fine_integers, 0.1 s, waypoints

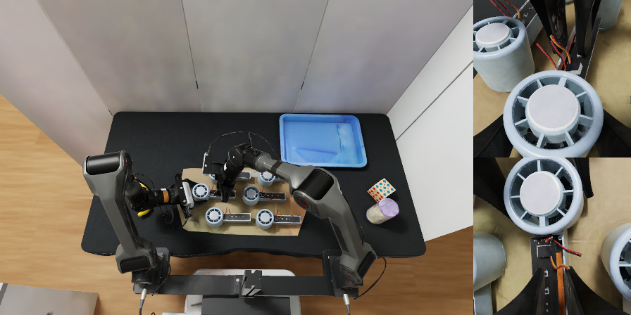R 254 97 54, -18 33 -93, 98 -3 -20, 13. L 250 165 30, 30 -80 -52, -95 -32 -5, 59. Camera -110 30 1013, 46 1 -89, 2 -100 0
25418,9709,5422,-20156,-18921,-1416,1272,24975,16529,2987,18943,-13978,11028,5886

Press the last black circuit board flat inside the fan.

25417,11266,6605,-19365,-18259,-1274,1390,24978,16582,2737,19161,-13839,10860,1772
